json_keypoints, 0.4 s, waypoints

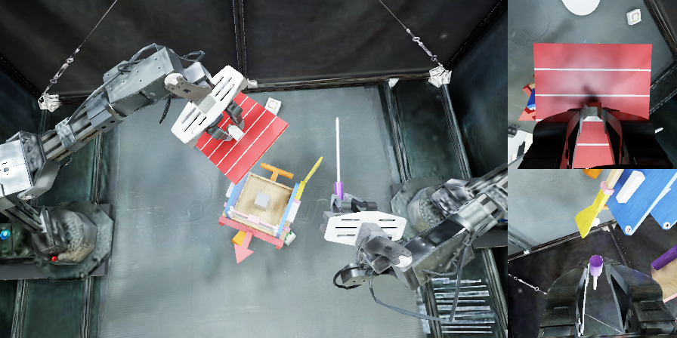R 3 -178 279, 65 21 -74, 3 96 29, 17. L 138 23 336, -1 -33 -94, 67 -70 24, 20. Camera -160 -4 981, 32 -1 -95, -7 -100 -1
{"right": {"points": [-74.3, -202.9, 367.1, 2.6, -195.7, 273.5, 3.7, -160.8, 284.2]}, "left": {"points": [138.7, 63.0, 449.5, 151.4, 9.4, 341.0, 124.8, 37.2, 331.4]}}

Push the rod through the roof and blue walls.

{"right": {"points": [-71.6, -206.0, 365.0, 7.1, -191.9, 275.0, 7.7, -172.7, 280.7]}, "left": {"points": [74.9, 50.8, 458.1, 95.3, 12.7, 345.7, 90.8, 31.7, 340.3]}}
